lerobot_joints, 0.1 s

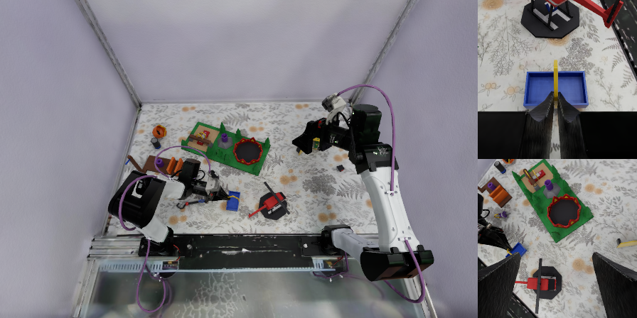R joints 4 63 74 -42 -34 -1, 284 -192 336, 67 62 -41, 56 -78 -27, 88. L joints -21 93 25 16 71 49, 186 75 52, -15 -95 -27, -99 16 0, 4. Camera -170 14 965, 51 2 -86, 0 -100 -2
{"right_j1.pos": 3.9, "right_j2.pos": 62.9, "right_j3.pos": 74.0, "right_j4.pos": -41.8, "right_j5.pos": -34.5, "right_j6.pos": -1.2, "right_grip.pos": 99, "left_j1.pos": -21.2, "left_j2.pos": 92.7, "left_j3.pos": 24.6, "left_j4.pos": 16.2, "left_j5.pos": 71.3, "left_j6.pos": 49.5, "left_grip.pos": 4}

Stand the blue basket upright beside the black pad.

{"right_j1.pos": 3.9, "right_j2.pos": 62.9, "right_j3.pos": 74.0, "right_j4.pos": -41.8, "right_j5.pos": -34.5, "right_j6.pos": -1.2, "right_grip.pos": 99, "left_j1.pos": -21.1, "left_j2.pos": 95.5, "left_j3.pos": 24.0, "left_j4.pos": 20.0, "left_j5.pos": 72.2, "left_j6.pos": 49.3, "left_grip.pos": 0}
